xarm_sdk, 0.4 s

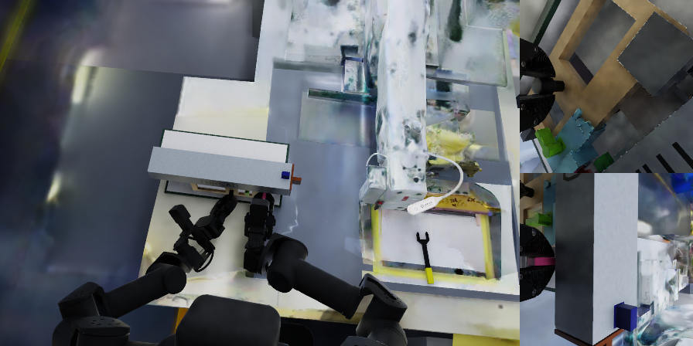R 489 -29 172, 85 -5 -53, -4 -100 3, 10. L 497 81 84, 86 -38 -35, -3 -70 71, 20. Camera 62 -41 1441, 37 2 -93, 9 -100 1
right.set_servo_cartesian([488.6, -29.4, 171.6, 177.0, -58.0, 0.4])
right.set_gripper_position(79)
left.set_servo_cartesian([497.4, 81.2, 84.3, 115.8, -37.5, 49.5])
left.set_gripper_position(162)

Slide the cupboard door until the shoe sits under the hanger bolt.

right.set_servo_cartesian([487.1, -35.8, 172.1, 177.4, -58.0, 0.2])
right.set_gripper_position(0)
left.set_servo_cartesian([497.3, 80.0, 84.5, 115.8, -37.2, 49.3])
left.set_gripper_position(0)
